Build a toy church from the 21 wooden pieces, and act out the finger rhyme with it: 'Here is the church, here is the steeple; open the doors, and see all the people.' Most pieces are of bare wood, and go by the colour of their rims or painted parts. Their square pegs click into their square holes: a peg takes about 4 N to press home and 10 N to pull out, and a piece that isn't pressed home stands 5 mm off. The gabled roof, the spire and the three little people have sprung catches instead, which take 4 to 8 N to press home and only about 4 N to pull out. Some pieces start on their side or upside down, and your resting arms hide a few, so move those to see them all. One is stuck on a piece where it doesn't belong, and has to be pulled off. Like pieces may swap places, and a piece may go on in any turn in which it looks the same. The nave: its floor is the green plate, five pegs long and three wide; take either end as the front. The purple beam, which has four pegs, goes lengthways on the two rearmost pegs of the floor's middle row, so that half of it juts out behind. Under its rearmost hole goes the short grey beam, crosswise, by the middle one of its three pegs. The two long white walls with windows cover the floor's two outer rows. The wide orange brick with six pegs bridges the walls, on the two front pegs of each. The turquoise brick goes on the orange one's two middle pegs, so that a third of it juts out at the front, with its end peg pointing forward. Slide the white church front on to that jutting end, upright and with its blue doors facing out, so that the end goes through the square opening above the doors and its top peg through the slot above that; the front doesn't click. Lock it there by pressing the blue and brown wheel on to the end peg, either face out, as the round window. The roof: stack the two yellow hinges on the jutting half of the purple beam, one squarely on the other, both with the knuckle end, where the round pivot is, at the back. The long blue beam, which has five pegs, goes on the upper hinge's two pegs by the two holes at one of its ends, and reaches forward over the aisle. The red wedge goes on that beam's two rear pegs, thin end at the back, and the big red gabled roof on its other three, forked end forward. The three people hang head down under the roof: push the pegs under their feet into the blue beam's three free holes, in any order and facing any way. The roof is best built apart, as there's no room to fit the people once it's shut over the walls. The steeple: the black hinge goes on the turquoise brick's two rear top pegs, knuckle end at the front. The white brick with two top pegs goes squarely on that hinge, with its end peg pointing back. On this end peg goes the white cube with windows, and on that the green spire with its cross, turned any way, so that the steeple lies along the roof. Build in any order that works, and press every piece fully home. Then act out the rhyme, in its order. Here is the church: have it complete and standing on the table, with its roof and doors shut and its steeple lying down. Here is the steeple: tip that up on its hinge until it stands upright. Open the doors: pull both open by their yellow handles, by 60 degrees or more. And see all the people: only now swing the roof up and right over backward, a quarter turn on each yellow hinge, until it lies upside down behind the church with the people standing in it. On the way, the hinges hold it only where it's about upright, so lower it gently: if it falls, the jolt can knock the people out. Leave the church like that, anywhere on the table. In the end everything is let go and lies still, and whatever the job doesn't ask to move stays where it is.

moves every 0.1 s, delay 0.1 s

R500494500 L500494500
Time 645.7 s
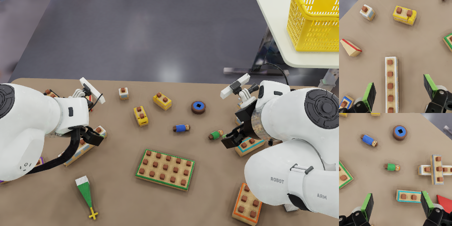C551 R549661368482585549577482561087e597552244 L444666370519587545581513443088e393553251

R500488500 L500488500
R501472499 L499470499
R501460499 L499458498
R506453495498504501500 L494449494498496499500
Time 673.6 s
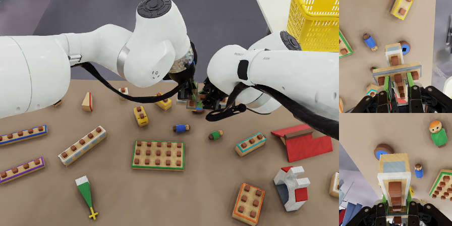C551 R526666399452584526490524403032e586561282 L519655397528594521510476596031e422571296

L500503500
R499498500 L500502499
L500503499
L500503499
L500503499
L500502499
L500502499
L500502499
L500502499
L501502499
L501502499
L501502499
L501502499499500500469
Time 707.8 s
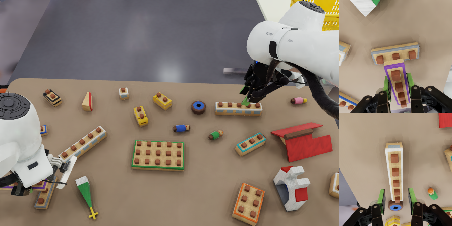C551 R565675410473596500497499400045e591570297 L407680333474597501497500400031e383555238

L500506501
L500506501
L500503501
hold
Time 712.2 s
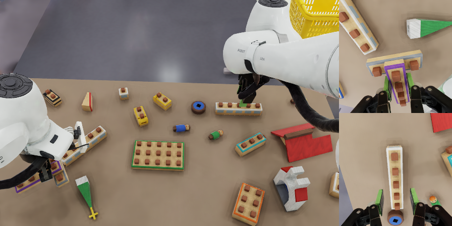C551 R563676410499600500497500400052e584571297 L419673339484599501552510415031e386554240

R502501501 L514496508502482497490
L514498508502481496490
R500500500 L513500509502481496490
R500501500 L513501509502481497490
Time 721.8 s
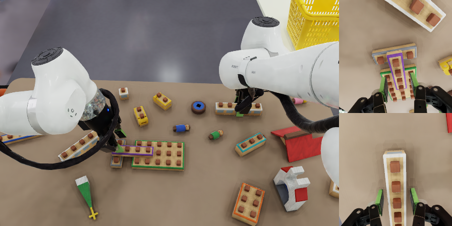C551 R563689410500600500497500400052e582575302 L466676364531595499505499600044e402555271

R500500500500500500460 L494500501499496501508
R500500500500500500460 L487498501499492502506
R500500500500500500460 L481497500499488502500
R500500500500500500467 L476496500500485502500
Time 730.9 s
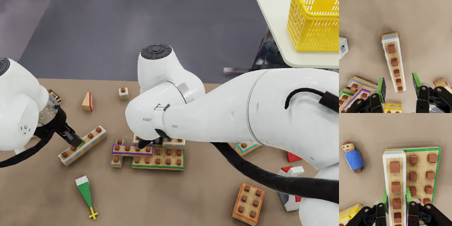C551 R495684371500600497495497400032e564571287 L431676368517597518427500569052e397553258

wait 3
R500504500
R500509500
R500512500
R500511500
R500512500
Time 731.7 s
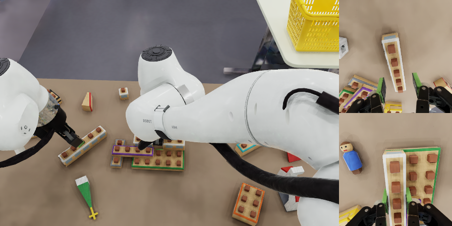C551 R495686371500600497495497400032e564571287 L431676368517597518427500569052e397553258

R500513500
R500513500
R500513500
R500503500
R500493500
R500494500
R500495500
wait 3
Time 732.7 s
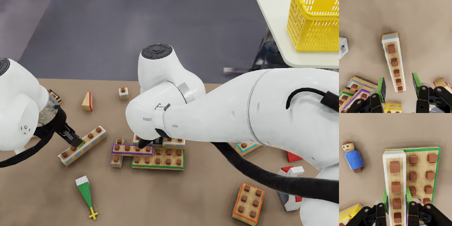C551 R495684371499600497495497400032e565571287 L431676368517597518427500569052e397553258

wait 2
R500505500
R500510500
R500512500
R500510499
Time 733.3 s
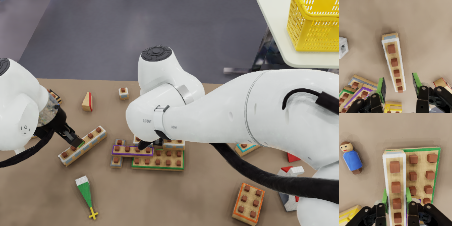C551 R495686371500600497495497400032e564572287 L431676368517597518427500569052e397553258

R500511499
R500512499
R500512499
R500513499
R500503499
R500493499
R500493499
R501494499
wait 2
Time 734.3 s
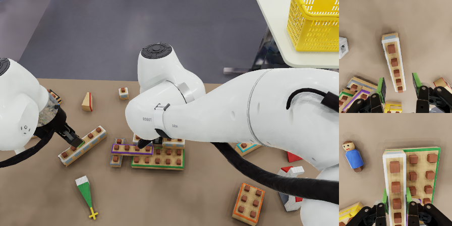C551 R495684371500600497495497400032e565571287 L431676368517597518427500569052e397553258

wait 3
R500502500
R500504500
R500504500
R500502500
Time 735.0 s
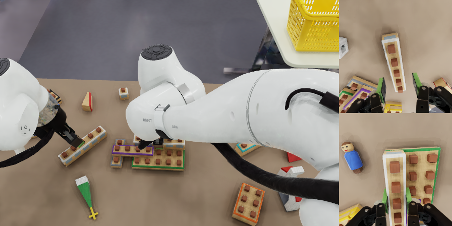C551 R495685371500600497495497400032e564571287 L431676368517597518427500569052e397553258

hold
hold
hold
R500500500500500499514 L502505501
R500500500500500500507 L505509502501499500500
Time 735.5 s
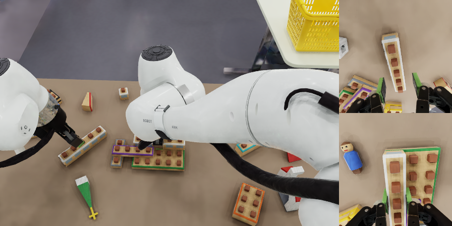C551 R495685371500600497495497400032e564571287 L431676368517597518427500569052e397553259

R500500500500500500507 L506517504
R500500501500500500507 L506520504
L503513502
R501494500 L503510503
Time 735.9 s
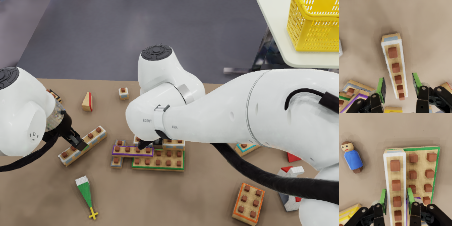C551 R495685371500600497495497400039e564571287 L433683369517597519427500568052e398554264

R500489500 L503509502
R500486500 L504513503
R501492500 L503509503
R501495500 L502503502
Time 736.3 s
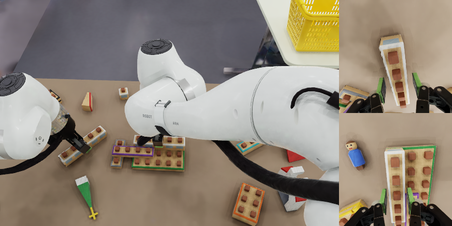C551 R495681371500600497495497400039e565570286 L434688370517597519427500568052e399555269

R501495500 L501501500
R500492500 L501503500
R500492500 L501504500
R500493500 L502504501
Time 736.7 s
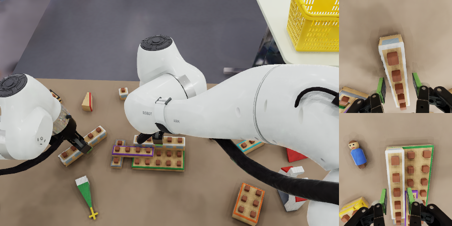C551 R495678372499600497495497400039e566570285 L434689370517597519427500568052e399555270

R501494500 L502502501
R501496499
hold
hold
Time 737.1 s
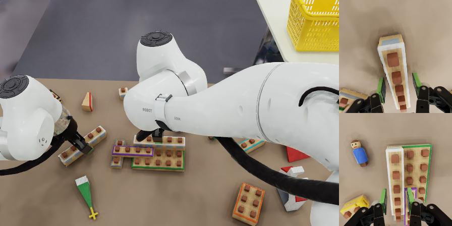C551 R495676372499600497495497400039e566569285 L434690371517597519427500568052e399555271

hold
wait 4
R503500498500498500540 L500500500500500500460
R506500496500497500540 L500500500500500500460
R514500491500493500540 L500500500500500500460
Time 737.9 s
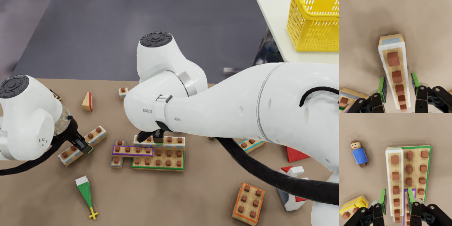C551 R496676371500600497497497400046e567568284 L434690371517597519427500568044e399555271

R519499488500490500532 L500500500500500500462
R523499484500489501523 L500500499500500500468
R523499483501488501515 L500500499500500500468
R524500482501487501506 L500496499500500500468
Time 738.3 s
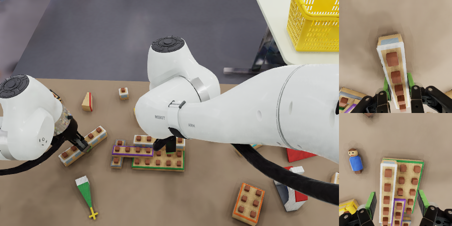C551 R503676366500600497511497401080e571564280 L434689371517597519427500568032e399555271

R524500483500487500500 L500491499
R524499484500488501500 L504477498500502500490
R523499484500488501500 L509467497499504500490
R514500489500493501500 L507476498499503500490
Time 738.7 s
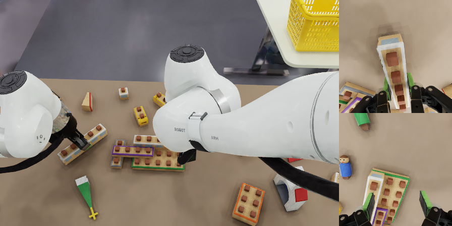C551 R512676359501600497527497404083e577559274 L435686370517597519427500569032e399555268

R510499491500495500500 L510481498499505501490
R509500493500493500500 L515481497500507501490
R516500489500491500500 L522470496500508501490
R518498488501491501500 L522469493500509501490
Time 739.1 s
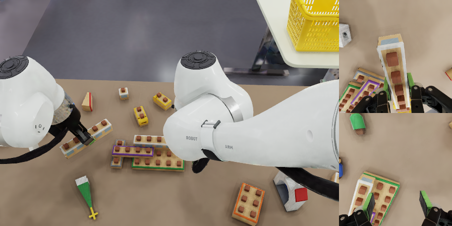C551 R518676354501600497540497408083e582557269 L442674369519597517434500575032e399553261

R518498488501491501500 L523475493499510501490
R515500490500493500500 L521482496499509500490
R517500489500491500500 L522487496499509500490
R519500487500489500500 L524492494500510501490
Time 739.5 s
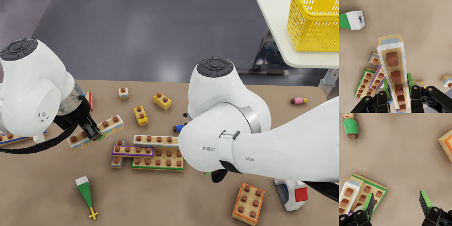C551 R525675349501600498551498414083e587554263 L451665366520597513445500583032e399553257

R523498484501488501500 L530496493500511500490
R524498484501488501500 L529499494500512500490
R523499485500489501500 L526501496499512500490
R522500485500489500500 L528500495499511500490
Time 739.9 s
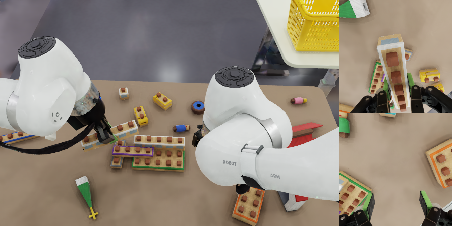C551 R534675343500600498565498424083e593553256 L462664363522597510459500591032e400553258

R521499486501489500500 L529498495500511500490
R522499485501489500500 L527500494500511500490
R522499486500489501500 L527501495500511500490
R522499487500489501500 L527502495500511499490
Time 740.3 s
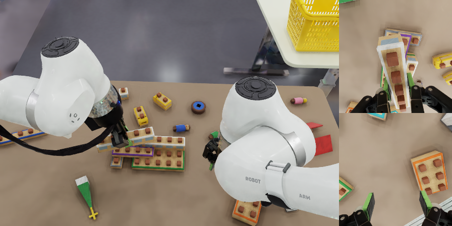C551 R542675336501600499577499436083e599552248 L474664360523597506475500597032e402554262

R521499487500489500500 L526507496500510499490
R521499486501489500500 L525510495500510499490
R520499486500490500500 L525514496500510499490
R520499487500490500500 L524515497501509499490
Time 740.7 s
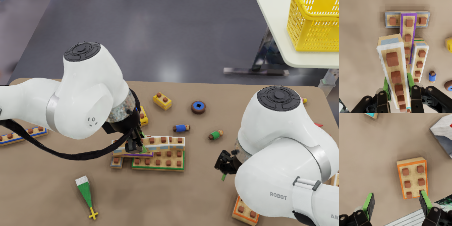C551 R550674330501600499586499449083e605552241 L484667356524597502490501600032e405555267

R512500493500494500500 L514509499501505499490
R508502496500497500500 L511508500501504500490
R506504497500497500500 L510508499500505500490
R507504496500497500500 L513512498500505500490
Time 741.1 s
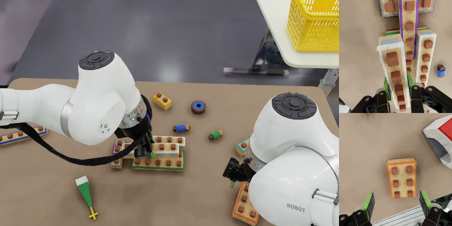C551 R555675326501600499590499456083e609553236 L490672355525597500499500600032e407556272

R506502498 L509512501
R504502499501498500500 L503509502501501500490
R502503500 L502507501
R502502500 L503507501500501499490
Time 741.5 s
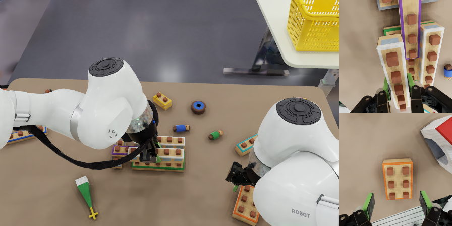C551 R557676325501600499591499459083e610553235 L494676354525597499502500600032e409558275

R502501500 L503507501
R502502500 L502507501
R502504500500499500500 L501507501
R501503501 L500504501
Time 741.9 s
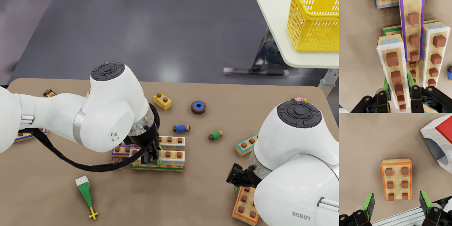C551 R557677325501600499591499460083e610553235 L494679354526597498503501600032e410558277

R501501502 L500502501
hold
hold
hold
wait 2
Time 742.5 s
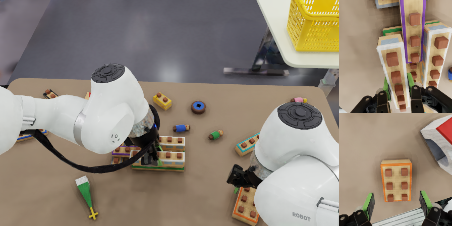C551 R557678325501600500592499460083e610553235 L494680354526596499503501600032e410559278

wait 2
L500502502501500501490
L500504503
L501504502
L501503500
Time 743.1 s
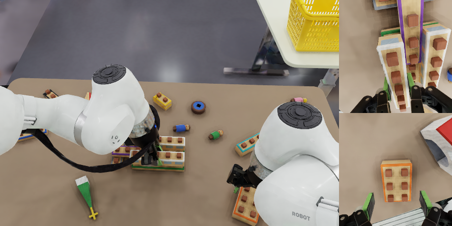C551 R557678325501600500592499460083e610553235 L494681355526597500503500600032e410559278

L501502501
L500502501
L500503501
L500503501
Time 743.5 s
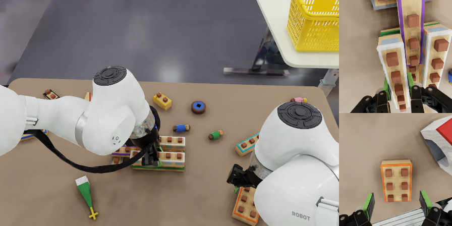C551 R557678325501600500592499460083e610553235 L494682355526597500503500600032e410559279

L500505501
L500506501
L500504501
hold
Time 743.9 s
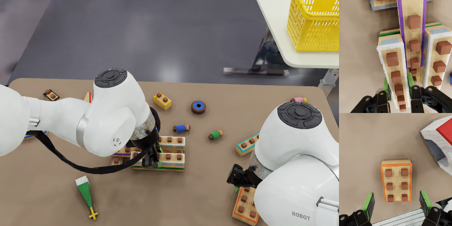C551 R557678325501600500592499460083e610553235 L495684355526597499503500600032e411560280

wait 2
L500505500
L500510500
L500514500
L500517500
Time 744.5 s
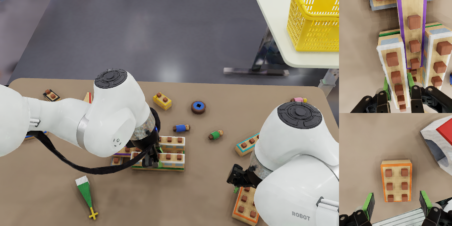C551 R557678325501600500592499460083e610553235 L495684355526597500503499600032e411560280

L500518500
L499518500
L499514500
L498513500
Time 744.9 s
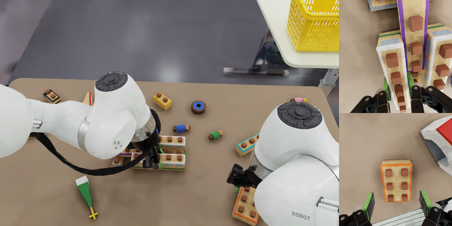C551 R557678325501600500592499460083e610553235 L495686355526597500503499600032e411560281

L498505500
L498497500
L498497500
L498498500
L500498499
L501498499
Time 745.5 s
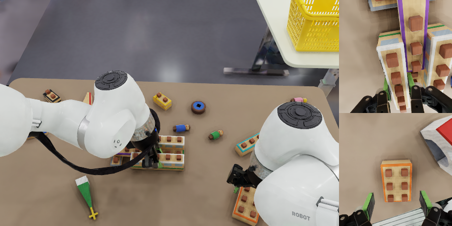C551 R557678325501600500592499460083e610553235 L494686356526597500503500600032e411560281

L500498499
hold
hold
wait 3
R501508501 L500500500500500500514
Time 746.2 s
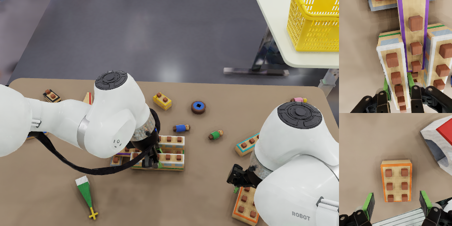C551 R557678325501600500592499460083e609553236 L494685355525597500503500600032e411560281

R502515502 L500500501500500500507
R502525501 L500500501500500500507
R501528500
R500524500 L498496499
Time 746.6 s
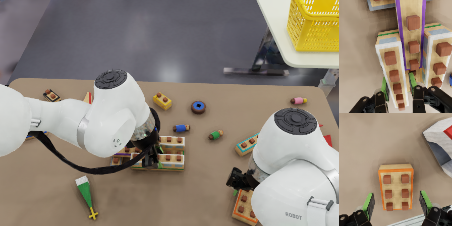C551 R558683326501600499592499460083e607552239 L494685356526597500503499600039e411560281

R500518500 L496489500
R500508500 L495483500
R500502499 L495483499
L496488499
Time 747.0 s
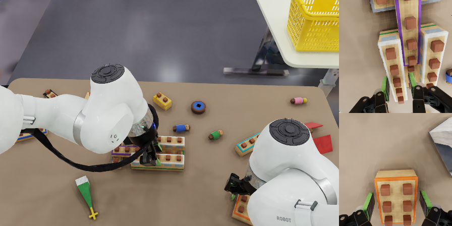C551 R558691326501600500592499460083e603552245 L493680356525597500503499600039e410559278

L497492500
L497495500
L498495500
L498494500
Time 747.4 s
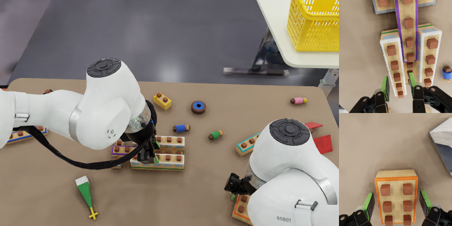C551 R558691326501600500592499460083e603552245 L492677356525597500503499600039e409558275

L498493500
L498493500
L498495500
L498497500
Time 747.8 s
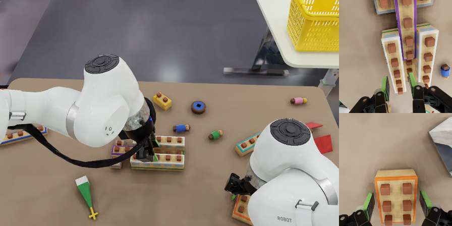C551 R558691325501600500592499460083e603552245 L492674355525597500503499600039e408557274

hold
hold
hold
R500500500500500500460 L497500500
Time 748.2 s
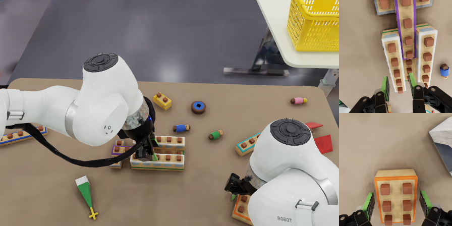C551 R558691325501600500592499460083e603552245 L491673355525597500503500600039e408557273

R500500500500500500460 L494500500
R500500500500500500460 L486499500
R499500500500500500460 L480498500
R499500500500500500460 L476498500
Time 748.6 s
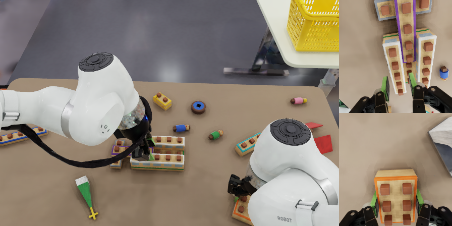C551 R558691325501600500592499460065e603552245 L488673356525597500503500600039e407556272

R500500500500500500460 L476498499
R500495501500500500460 L478498499
R500491501 L478498500
R496477503 L480498500
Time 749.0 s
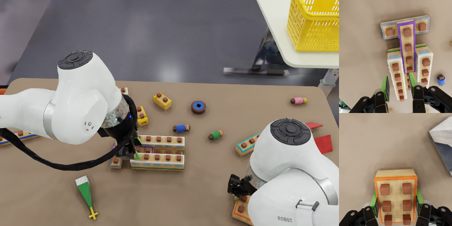C551 R558690325501600500592499460064e604552244 L478672356525597500503500600039e404555268

R492468505500499500490 L481499500
R493476504 L489499499
R491481506500498500490 L492499499
R487480509500497500490 L492499500
